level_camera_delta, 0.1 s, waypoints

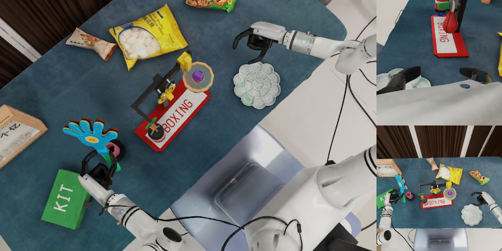R 185 929 411, -66 48 -58, -69 -7 72, 60, tips -1 90 130, -12 142 148, -18 69 92, -34 75 80, -51 77 69. L -227 851 87, 14 10 98, -97 20 12, 32, tips -1 96 120, 17 126 146, 20 69 88, 37 74 78, 53 77 69. Camera 1052, 1 98 19, 100 -1 0

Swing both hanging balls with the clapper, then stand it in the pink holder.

R501499501499500500505t500502498i500499500 L488495523517504505468t500500500i500500500
